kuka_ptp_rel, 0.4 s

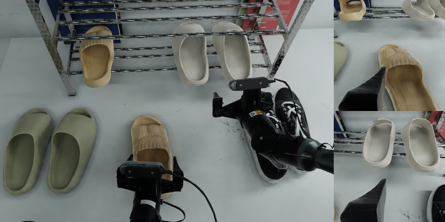R joints 35 105 -56 59 -30 -42, 445 -102 140, 89 7 -46, 9 -100 1, 99. L joints -63 92 -22 -69 -57 23, 278 122 109, 91 -11 -39, -11 -99 1, 99. Camera 4 101 777, 53 -2 -85, -5 -100 0

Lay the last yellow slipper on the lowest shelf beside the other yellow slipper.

R: GRIP(99.3)
L: PTP_REL {A1 -9.26, A2 0.19, A3 -0.51, A4 -11.24, A5 -1.13, A6 3.59}
L: GRIP(99.6)
